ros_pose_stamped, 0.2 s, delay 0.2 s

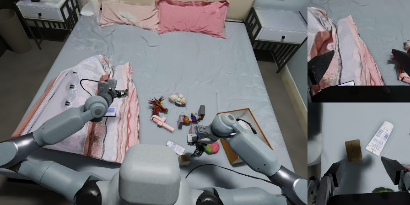R 284 -193 127, -7 33 -94, 99 10 -4, 70. L 551 226 286, 82 -8 -57, -11 -99 -1, 101. Camera -95 -9 1115, 56 3 -83, 8 -100 2
right_pose: {position: {x: 0.2836, y: -0.1933, z: 0.1269}, orientation: {x: -0.663, y: -0.729, z: -0.098, w: 0.139}}
right_gripper: {position: 0.0703}
left_pose: {position: {x: 0.5508, y: 0.2264, z: 0.2860}, orientation: {x: 0.883, y: -0.050, z: 0.465, w: 0.022}}
left_gripper: {position: 0.1014}

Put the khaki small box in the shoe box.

right_pose: {position: {x: 0.2699, y: -0.1859, z: 0.1194}, orientation: {x: -0.643, y: -0.751, z: -0.065, w: 0.139}}
right_gripper: {position: 0.0689}
